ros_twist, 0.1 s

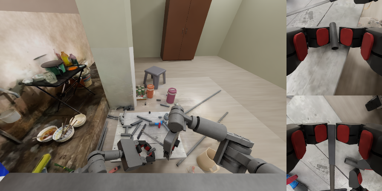R 443 -199 35, -5 -7 -100, -81 59 -1, 2. L 457 -59 19, 32 -67 -67, -92 -40 -4, 2. Base. Camera 134 1 847, 78 1 -63, 0 -100 -1

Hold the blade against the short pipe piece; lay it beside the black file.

right_twist: {linear: {x: 0.132, y: -0.054, z: -0.006}, angular: {x: -0.09, y: 0.06, z: 0.85}}
right_gripper: {position: 0.000}
left_twist: {linear: {x: 0.000, y: 0.000, z: 0.000}, angular: {x: 0.00, y: 0.00, z: 0.00}}
left_gripper: {position: 0.000}
cmd_vel: {linear: {x: 0.000, y: 0.000}, angular: {z: 0.00}}
